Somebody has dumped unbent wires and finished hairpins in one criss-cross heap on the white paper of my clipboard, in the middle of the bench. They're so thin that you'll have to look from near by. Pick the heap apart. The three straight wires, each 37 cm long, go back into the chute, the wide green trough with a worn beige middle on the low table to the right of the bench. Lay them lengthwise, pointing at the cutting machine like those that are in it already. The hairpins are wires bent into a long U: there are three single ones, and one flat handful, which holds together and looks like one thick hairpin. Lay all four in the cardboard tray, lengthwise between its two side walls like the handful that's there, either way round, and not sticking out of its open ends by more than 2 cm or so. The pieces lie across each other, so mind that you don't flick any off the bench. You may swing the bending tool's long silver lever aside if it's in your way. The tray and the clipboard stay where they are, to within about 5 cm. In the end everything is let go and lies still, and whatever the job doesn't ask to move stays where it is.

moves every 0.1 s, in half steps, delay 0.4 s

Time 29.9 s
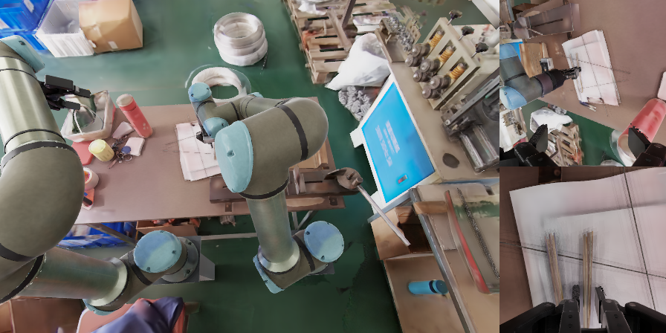C562 R459729397503600497401502490019 L374640382564570530425566507088

R500502500500500500482
R500500502500500500495
R500500502500500500495
R500500500500500500495
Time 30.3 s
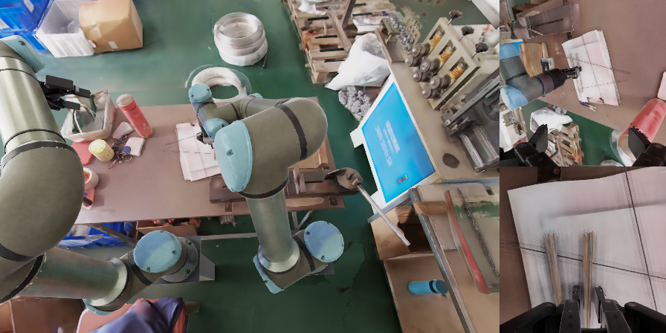C562 R459730397503600497401503490005 L374640382564570530425566507088

hold
hold
R500478500
R502458500
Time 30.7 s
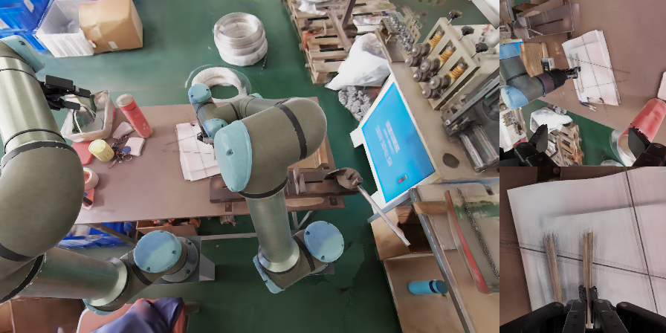C562 R459730397503600497401503490005 L374640382564570530425566507088

R520422503
R539404508
R549416508
R545444509
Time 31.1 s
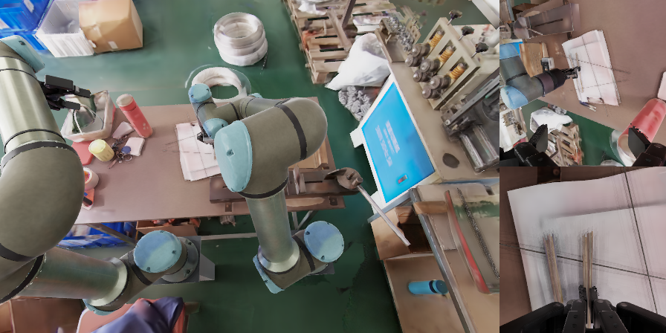C562 R459728397503600497401502490005 L374640382564570530425566507088

R526476504
R512488501
hold
hold
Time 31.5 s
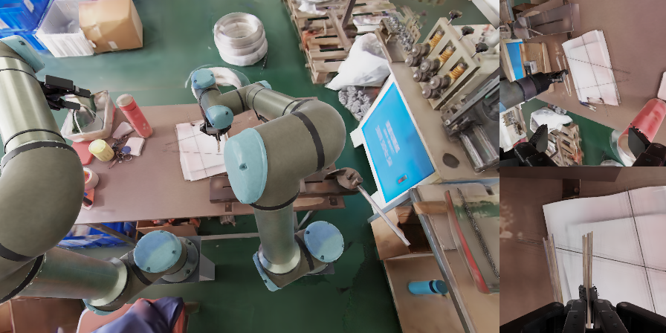C562 R466713398503600497401502490005 L374640382564570530425566507088

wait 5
R518496501
R537492501
R578486503500504500495
R604482506502506500495
R637480506501510502495
